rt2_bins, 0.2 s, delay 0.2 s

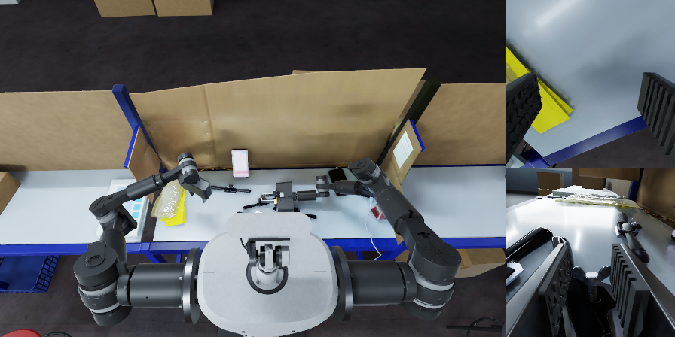R 496 -17 39, 2 99 -13, 100 -1 7, 24. L 457 273 139, 0 0 -100, -50 -86 0, 60. Camera -171 21 1281, 56 1 -83, -1 -100 -2

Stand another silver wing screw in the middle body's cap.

0 128 129 129 128 128 128 184 128 128 128 128 128 128 63
